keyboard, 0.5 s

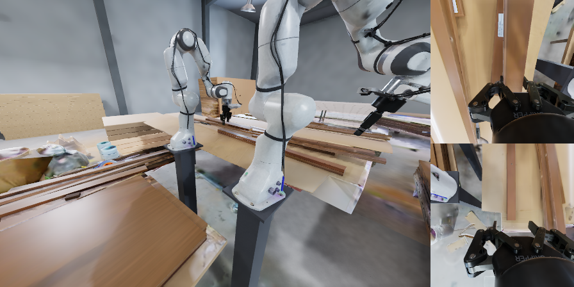R 631 171 584, -21 94 27, 77 -1 63, 87. L 96 277 1216, 1 100 4, -68 3 -73, 53. Camera 737, 0 36 93, 100 -1 0

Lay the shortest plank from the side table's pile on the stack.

L> d54 f5 s51 e3 x33
